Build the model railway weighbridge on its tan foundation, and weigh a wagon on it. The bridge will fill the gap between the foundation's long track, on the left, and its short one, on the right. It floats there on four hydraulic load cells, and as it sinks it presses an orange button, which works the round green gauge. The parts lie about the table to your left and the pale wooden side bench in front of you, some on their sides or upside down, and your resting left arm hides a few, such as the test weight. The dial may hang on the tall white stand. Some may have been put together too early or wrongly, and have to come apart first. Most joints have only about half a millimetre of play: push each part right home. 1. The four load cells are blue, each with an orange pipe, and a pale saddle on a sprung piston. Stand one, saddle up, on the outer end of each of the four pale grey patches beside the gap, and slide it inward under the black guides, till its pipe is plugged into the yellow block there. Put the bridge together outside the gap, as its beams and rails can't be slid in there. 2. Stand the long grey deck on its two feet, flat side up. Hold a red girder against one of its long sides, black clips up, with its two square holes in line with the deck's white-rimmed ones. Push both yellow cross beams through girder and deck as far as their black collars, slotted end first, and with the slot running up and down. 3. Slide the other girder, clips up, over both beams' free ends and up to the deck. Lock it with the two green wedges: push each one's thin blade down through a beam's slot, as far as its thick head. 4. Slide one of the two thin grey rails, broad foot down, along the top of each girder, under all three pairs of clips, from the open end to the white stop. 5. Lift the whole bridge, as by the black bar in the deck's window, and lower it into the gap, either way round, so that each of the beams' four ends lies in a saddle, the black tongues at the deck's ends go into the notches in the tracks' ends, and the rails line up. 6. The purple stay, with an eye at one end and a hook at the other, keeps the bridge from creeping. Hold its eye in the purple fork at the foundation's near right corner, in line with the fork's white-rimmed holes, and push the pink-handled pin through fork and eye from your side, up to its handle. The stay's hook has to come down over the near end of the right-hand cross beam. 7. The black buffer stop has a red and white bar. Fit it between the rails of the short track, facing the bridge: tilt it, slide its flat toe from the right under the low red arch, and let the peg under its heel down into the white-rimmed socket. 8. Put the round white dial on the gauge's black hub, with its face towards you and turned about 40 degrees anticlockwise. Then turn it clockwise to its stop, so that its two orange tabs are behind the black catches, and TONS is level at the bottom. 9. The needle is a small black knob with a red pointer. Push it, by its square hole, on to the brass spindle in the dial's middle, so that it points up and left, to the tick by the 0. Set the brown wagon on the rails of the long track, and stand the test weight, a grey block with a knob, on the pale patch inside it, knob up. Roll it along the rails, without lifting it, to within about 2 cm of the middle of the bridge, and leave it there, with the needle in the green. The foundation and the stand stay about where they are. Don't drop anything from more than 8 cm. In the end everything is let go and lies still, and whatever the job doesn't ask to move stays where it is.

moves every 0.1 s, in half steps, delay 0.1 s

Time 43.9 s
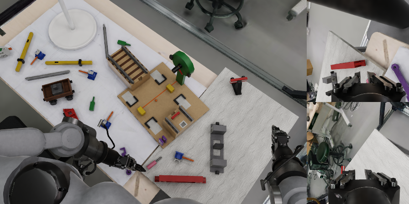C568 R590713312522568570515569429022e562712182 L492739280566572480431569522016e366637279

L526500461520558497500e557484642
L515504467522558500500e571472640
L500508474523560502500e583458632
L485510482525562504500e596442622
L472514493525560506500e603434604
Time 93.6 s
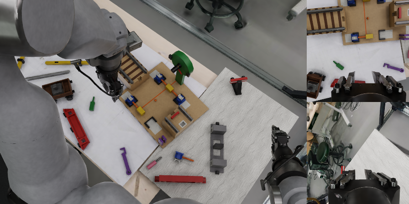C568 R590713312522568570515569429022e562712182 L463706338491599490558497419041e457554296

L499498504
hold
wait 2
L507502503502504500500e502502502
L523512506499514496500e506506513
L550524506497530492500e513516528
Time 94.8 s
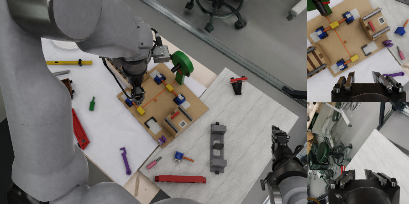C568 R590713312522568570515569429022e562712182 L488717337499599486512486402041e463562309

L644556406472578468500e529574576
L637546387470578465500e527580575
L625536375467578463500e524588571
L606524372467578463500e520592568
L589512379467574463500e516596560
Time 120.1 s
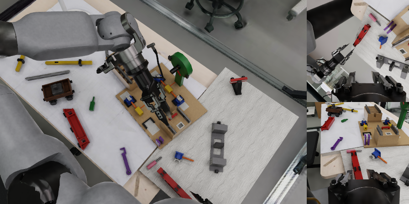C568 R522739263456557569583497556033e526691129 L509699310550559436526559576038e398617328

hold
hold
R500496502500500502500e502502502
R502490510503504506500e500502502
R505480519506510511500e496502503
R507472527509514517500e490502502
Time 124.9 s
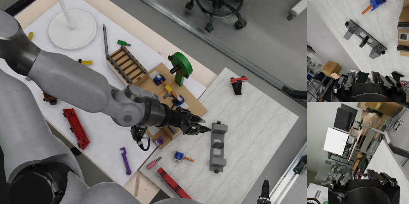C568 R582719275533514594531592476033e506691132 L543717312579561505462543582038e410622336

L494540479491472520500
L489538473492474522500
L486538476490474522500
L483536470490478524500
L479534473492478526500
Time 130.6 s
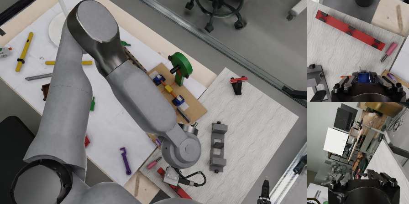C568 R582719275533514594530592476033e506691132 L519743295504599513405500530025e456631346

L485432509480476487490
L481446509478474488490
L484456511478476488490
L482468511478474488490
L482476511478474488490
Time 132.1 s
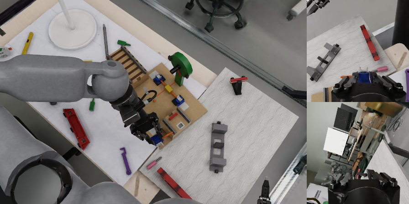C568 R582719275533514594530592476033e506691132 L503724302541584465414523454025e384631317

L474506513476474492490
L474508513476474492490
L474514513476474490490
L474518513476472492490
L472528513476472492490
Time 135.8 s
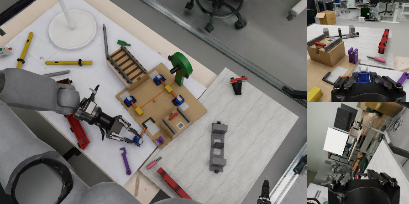C568 R582719275533514594530592476033e506691132 L487749311579549463457501410026e387632320

L490510504
L490510504
L490510504
L490510504
L490510504
L490510504
L490510504
L490510504
L490510504
L490510504
L490510504
L490510504501500504514
L490510504501500504514
L496504501500500502510
hold
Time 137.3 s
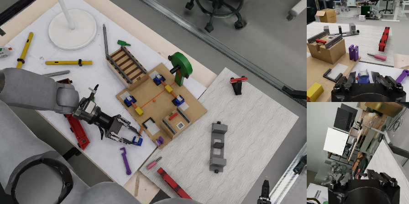C568 R582719275533514594530592476033e506691132 L486750312578551463457500410037e387632320

hold
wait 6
L500496500506498513505
L498492502513496528505
L507482505513496530500
L511478504513496528500
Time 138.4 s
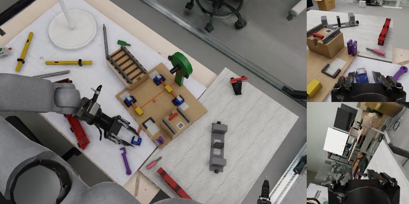C568 R582719275533514594530592476033e506691132 L484752312569564467459498409042e379631311

L513476504515496526500
L512478500513496528500
L512482500513498528500
L512484500515498528500
L508486501513498530500
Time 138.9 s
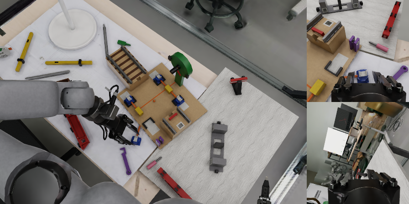C568 R582719275533514594530592476033e506691132 L483749313548585479464497407042e375632304

L510486498513500530500
L510488500513498528500
L508490497510502525500
L508492497507502517500
L506496499503498508500
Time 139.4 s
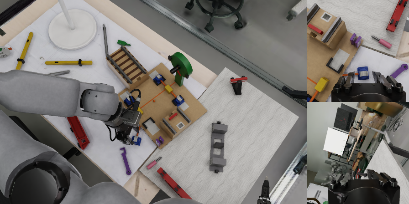C568 R582719275533514594530592476033e506691132 L483748313524596489466498406042e383630316

L500498502503498506500e536454534
L495496505505500503500e521468519
L498498502
hold
hold
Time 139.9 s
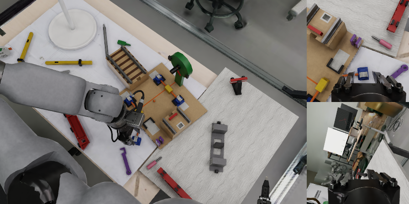C568 R582719275533514594530592476033e506691132 L483747313522597491467499406042e389625321

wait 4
L496506503500494500500
L494510503500488500500
L490512502498488502500e505492505
L492512499498492502500e519480515
L496512503
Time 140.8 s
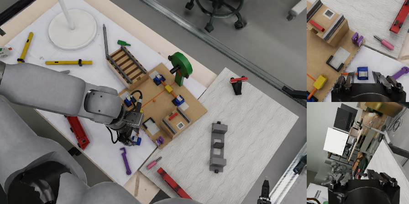C568 R582719275533514594530592476033e506691132 L483749313523597492474498404042e389624322

L496514503
L496512501
L498506502e525476516
Le521476515
L495502505502500502460
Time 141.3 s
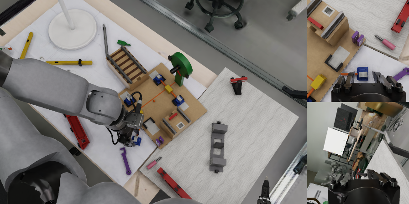C568 R582719275533514594530592476033e506691132 L483751313523597492474498403042e394620326

L498502502500498500460
L498500500500500500470
L498500502500500500476
L500500502500500500476
L500500500500500500476
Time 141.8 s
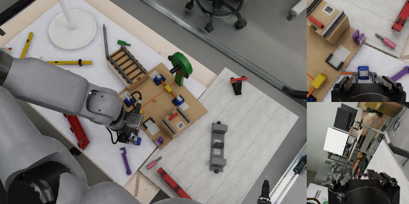C568 R582719275533514594530592476033e506691132 L482751314522597492474498403025e394619325

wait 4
L500474500
L500446500
L515444508502486498490e484474480
L525456514502474498490e519450507
L519476515502472500490
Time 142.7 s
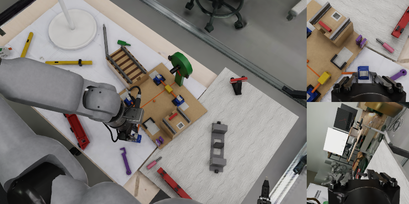C568 R582719275533514594530592476033e506691132 L483743315523597494482498402025e391617322

L523488514502468500490
L522494510500466500490e528490522
L522494510500470500490e539482526
L522496512500470500490
L522496512500468500490
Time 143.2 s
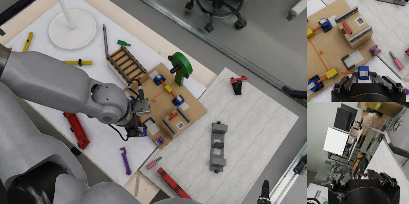C568 R582719275533514594530592476033e506691132 L488740319524597502513499401025e398612326

L522494512500468500490e560466530
L525494514500468500490e570456531
L519496517502470502490
L523496514502468500490
L525494514500468500490
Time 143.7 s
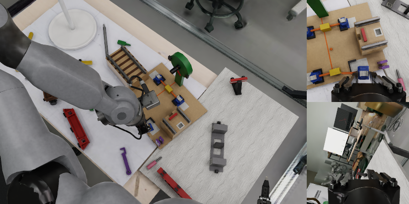C568 R582719275533514594530592476033e506691132 L493739323522597510544499410025e410607333

L525494514500468500490e548490518
L520510509502480500490
L513524502500494500490
L504528497
L506520499500496500490
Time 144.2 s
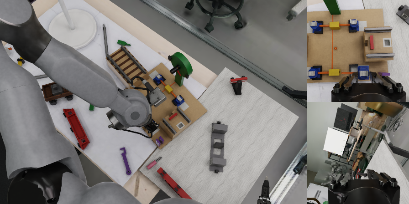C568 R582719275533514594530592476033e506691132 L496741325519597514561499420025e420607337

L506516499
L504514497
L504512499
L506510499500498498490
L506510501
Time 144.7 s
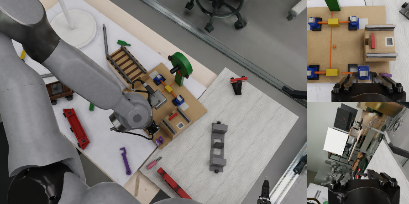C568 R582719275533514594530592476033e506691132 L497745325519597514562499422025e424609339

L506510499
L506506499
L504500499
L504498499
L504498499
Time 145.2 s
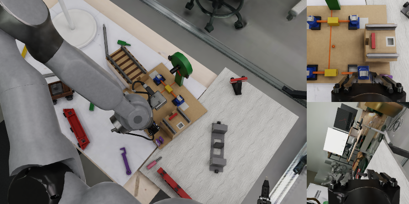C568 R582719275533514594530592476033e506691132 L497747325519597514563499422025e425610340

L504498499
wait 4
L502510498
L501520496500502502490
L498516498
L496508503
L497504505
L493502505
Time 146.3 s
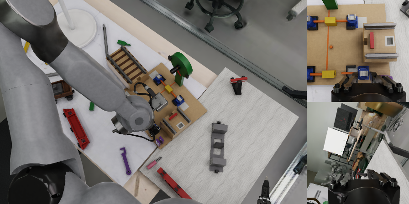C568 R582719275533514594530592476033e506691132 L498749325519597514562499421025e427611341

L489502508
L488502510
L488502512
L490502512
L491502510
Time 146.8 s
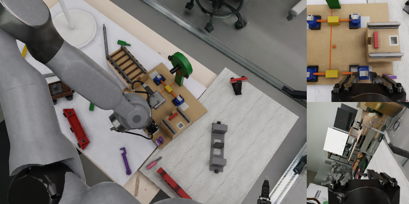C568 R582719275533514594530592476033e506691132 L496749326519597514562499421025e425611340

L491502510
L490500510
L491500510
L495502505
L497502505
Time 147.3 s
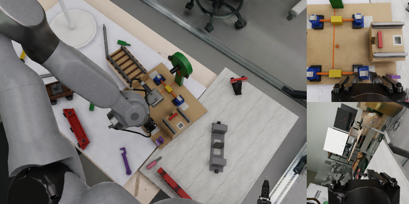C568 R582719275533514594530592476033e506691132 L495749328519597514562499421025e422611339

L496502503
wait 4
L497500505500498500514
L493500507500498500507
L493500507
L495500507
L495500507
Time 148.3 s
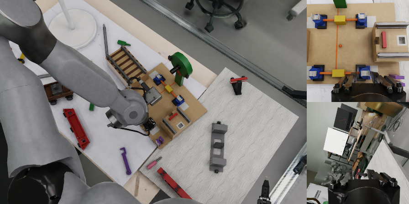C568 R582719275533514594530592476033e506691132 L493749330519597514563499422033e421611339

L493500507
L496500503
hold
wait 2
L497476494
L494452489
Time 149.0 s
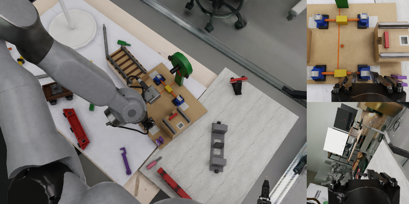C568 R582719275533514594530592476033e506691132 L492748330519597514563499422033e418610338

L494430487502504500500
L495420483502508500500
L509442484504520501500
L522466488509534503500
L525480490509538505500
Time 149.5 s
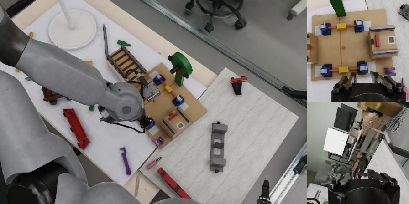C568 R582719275533514594530592476033e506691132 L491734328518597515554503416032e410604332

L527484489509538505500e554450505
L525486490509538505500e561444504
L521486490509538505500
L518488489509536505500
L520490488509536505500e564450495
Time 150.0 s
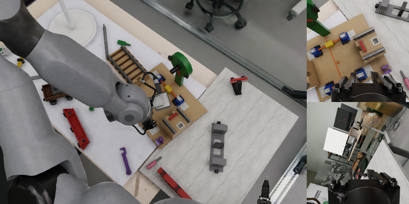C568 R582719275533514594530592476033e506691132 L498730327520597517522513403032e422594332

L522490488509538505500e578440491
L519492493511538506500
L518494489509538507500
L520496486507538507500e566460485
L522496488509536505500e574456479
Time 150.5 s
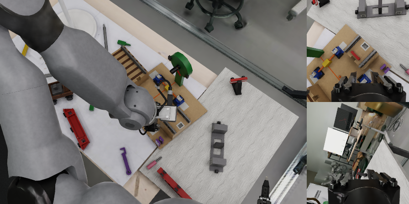C568 R582719275533514594530592476033e506691132 L504728324521596519487522403032e436584331

L519496495511538504500
L516498489509538507500
L518498489509536507500e557470478
L523498490509536505500e560470473
L519498493509538505500
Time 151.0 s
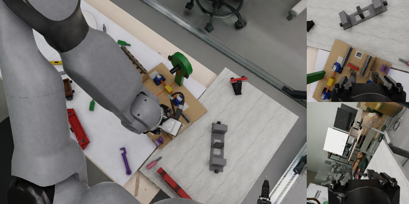C568 R582719275533514594530592476033e506691132 L511727322524595520454529416032e451576326

L517498493509538505500
L519498493509536505500
L521500490511536502500
L521500490511536502500
L516502487509536505500
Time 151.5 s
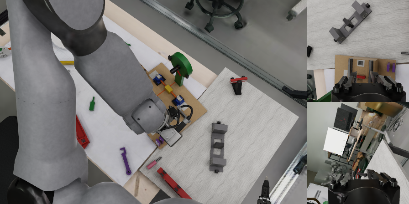C568 R582719275533514594530592476033e506691132 L517726321528594520428535440032e461572321

L516502489509536505500
L519502491509536503500
L519502493511536502500e512502500
L517502493511536502500e505506505
L520502488509536503500
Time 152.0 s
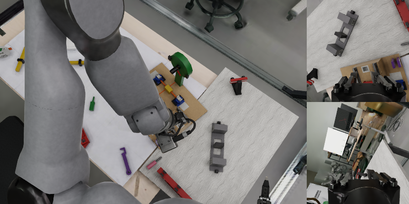C568 R582719275533514594530592476033e506691132 L522726318533593519412537471032e468571318

L520500488511536502500
L519500491512536500500e507506503
L519502491512536500500e494510513
L518504489510534500500
L520502488510536500500
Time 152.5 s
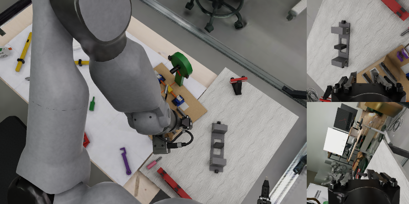C568 R582719275533514594530592476033e506691132 L528726316539591517408538507032e471572318

L519502491512536500500e505508505
L517504493512534500500e494512515
L520504488510534498500
L521504490511536496500
L517506491514534498500e506512509
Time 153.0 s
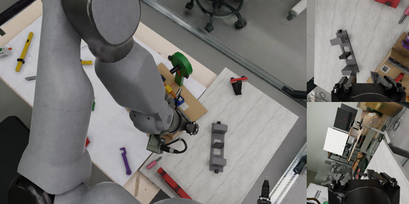C568 R582719275533514594530592476033e506691132 L533726313545588513417537542032e474573318

L513508494514534498500e497518519
L520506488511534496500
L519508493513532496500
L519510493515534495500e505520517
L515512493515534495500e493526528
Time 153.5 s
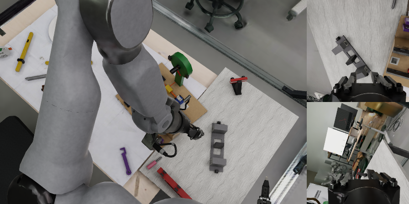C568 R582719275533514594530592476033e506691132 L538728311552585509437531571032e479576319

L521510492513532492500
L519514493515532493500
L515518493517532495500e513528516
L517522491517534493500e502536526
L521520492514532489500
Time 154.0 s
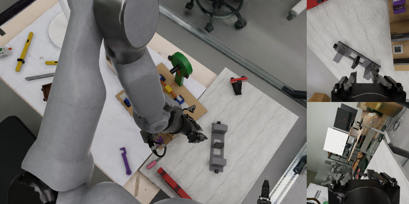C568 R582719275533514594530592476033e506691132 L543731309560580504465522591032e481582323

L517526493515530491500
L515530493517530491500e521542517
L515532493517528493500e508544525
L515526495513522492500
L515518493509520492500
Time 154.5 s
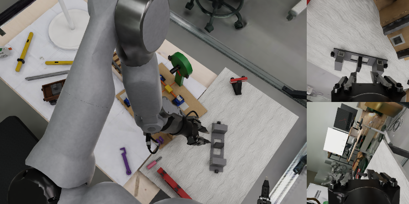C568 R582719275533514594530592476033e506691132 L547737307567574497493509599032e486591327

L504514497506510499500e483522521
L504512499506508499500e469522530
L509508494503508495500
L507512495503510495500
L508510497505510495500e479524522
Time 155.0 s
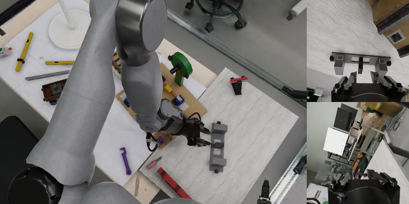C568 R582719275533514594530592476033e506691132 L549740306569572494505504600032e485596331

L506512499508508497500e466526528
L510508496505508495500
L507506493502506498500
L502504498e491506508
Le489504506
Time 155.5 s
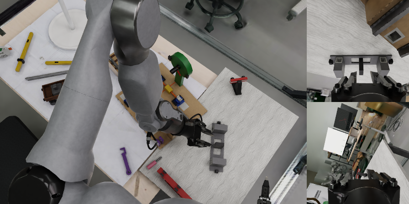C568 R582719275533514594530592476033e506691132 L550742306571570492512499599032e482601334

hold
hold
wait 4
L511512494
L521522490
L519520491500502500500e477536522
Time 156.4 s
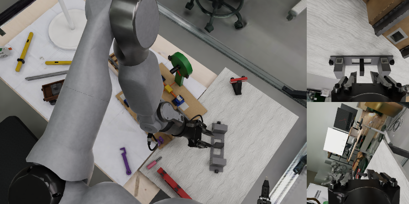C568 R582719275533514594530592476033e506691132 L551744305571570492512499599032e481603335

L517518495e460538529
L520512501
L518512497
L510508500e474524515
L506508501e468524518
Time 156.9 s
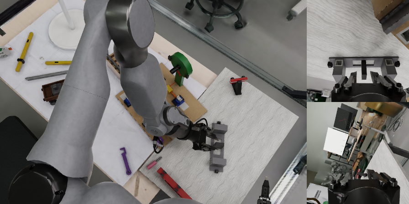C568 R582719275533514594530592476033e506691132 L555748304570570491513499599032e479610339

L511504502
L512506498
L510508500
L508510501e487518508
L504506501e483514509
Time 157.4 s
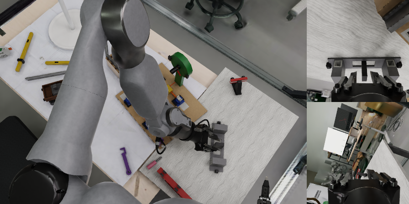C568 R582719275533514594530592476033e506691132 L557750303571570491513499599032e476614341

hold
L502498502500500500468
L500500502500500500468
L500498502500500500480
L500498500500500500490
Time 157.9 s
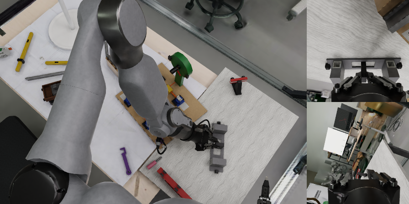C568 R582719275533514594530592476033e506691132 L558750304571570492513499599012e474615341

L502500500500500500490
L502500500500500500489
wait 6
L500470500
L498440500
L500424502488494500490
L498428500478486504490
L499444506474480504490
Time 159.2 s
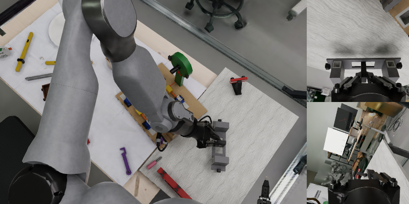C568 R582719275533514594530592476033e506691132 L557740304569571490509505599012e468608341

L500454502472480505490
L498466502470480505490
L500466502470480503490
L499474506470478505490
L499478508470478505490
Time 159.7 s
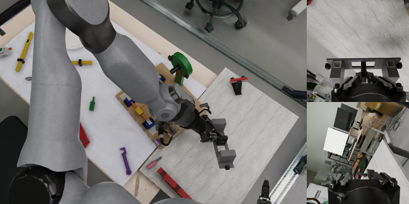C568 R582719275533514594530592476033e506691132 L556730304568572483489532594012e455604342

L499482506470480505490
L499486506470480505490
L499488506470478505490
L497492507471478507490
L497494505471480507490
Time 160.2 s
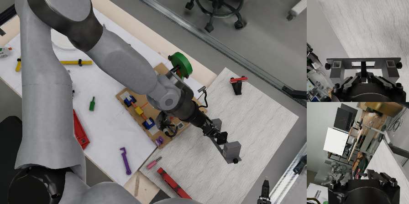C568 R582719275533514594530592476033e506691132 L556726305567570477469555577012e446606342

L499494504470480505490
L497496505470478505490
L497498505471478507490
L497498505471480507490
L497498507470480505490
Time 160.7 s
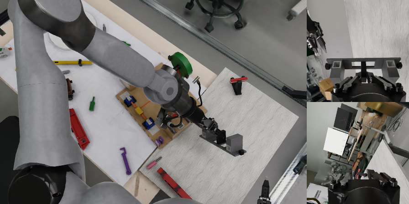C568 R582719275533514594530592476033e506691132 L555724306568567471452571552012e441610343

L495500507470478505490
L495500505471478507490
L496500503469480507490
L497500505471480507490
L495500507471478507490
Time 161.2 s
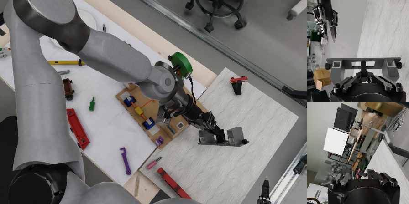C568 R582719275533514594530592476033e506691132 L555724307570562466441578520012e437614344

L494500503471478507490
L495502505470480505490
L494502503468480505490
L495502507469478507490
L494502503471480507490
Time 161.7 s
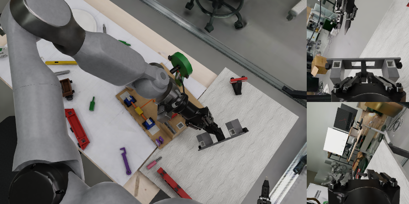C568 R582719275533514594530592476033e506691132 L554723309574557463435575486012e433618344

L496502503471480507490
L494504503471478507490
L494504503471478507490
L494506501469480507490
L494506501469480507490
